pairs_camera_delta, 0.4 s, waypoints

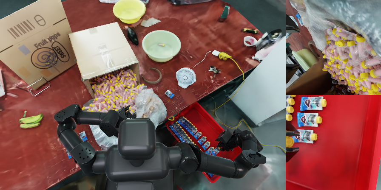R 580 400 1323, -17 52 84, 69 67 -28, 19. L -77 102 1182, 22 -46 86, -62 -75 -24, 59. Camera 1282, -1 -47 -88

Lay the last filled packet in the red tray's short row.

R: position x=+22 y=+51 z=+56 rotation rx=-4.1 ry=+4.2 rz=+3.6 grip=-13 | L: position x=+0 y=+0 z=+0 rotation rx=+0.1 ry=-0.1 rz=+0.1 grip=+1
